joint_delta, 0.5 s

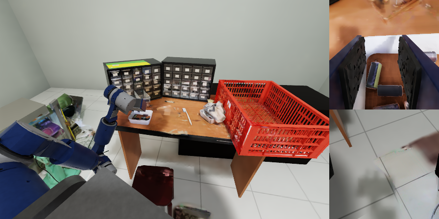R joints -103 79 102 -102 23 44 -12, 567 -391 -266, 74 0 -68, -1 -100 -1, 86. L joints -115 -80 104 -132 15 117 -26, 557 516 58, 64 32 -70, 41 -91 -4, 27. Torso joints 323. Base. Head 33 34. Camera 101 28 487, 70 46 -55, 55 -84 0

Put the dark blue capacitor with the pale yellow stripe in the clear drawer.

L514501495502500482500499 B500500500 E500500
